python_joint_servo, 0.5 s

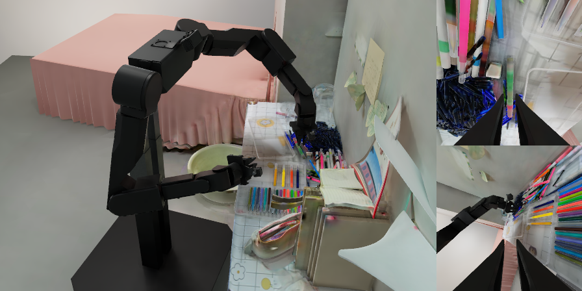R joints 6 15 20 -110 -80 1 46, 431 -12 166, 40 91 -13, 31 -27 -91, 19. L joints 68 -49 -103 72 63 -29 -51, 548 340 46, 0 0 -100, -88 -48 0, 18. Torso joints 60. Base. Camera 718 -1202 1067, -27 78 -56, 94 33 0
right.servo_j([0.102, 0.257, 0.344, -1.921, -1.402, 0.025, 0.797])
right.gripper.move(0.019)
left.servo_j([1.178, -0.861, -1.805, 1.256, 1.101, -0.501, -0.888])
left.gripper.move(0.018)
torso.move(0.060)
base.move(0.000, 0.000, 0.000)

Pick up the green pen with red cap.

left.servo_j([1.167, -0.853, -1.807, 1.243, 1.093, -0.498, -0.875])
left.gripper.move(0.019)
base.move(0.000, 0.000, -0.001)
